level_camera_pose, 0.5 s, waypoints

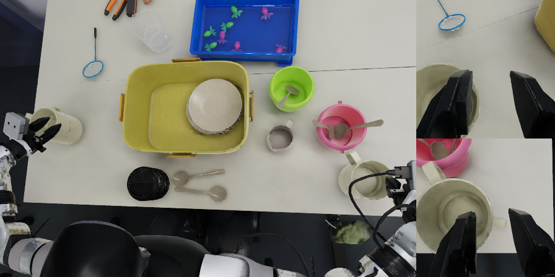R 279 705 18, -1 84 54, 100 0 2, 33. L -558 704 173, 36 62 70, 89 0 -46, 33. Camera 874, -18 97 16, 98 18 0
R570676255499584554600500502033 L361676293536562570589500454033

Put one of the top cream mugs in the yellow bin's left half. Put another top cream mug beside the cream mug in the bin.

R570676255499584554600500502034 L355678293527567569594499465032
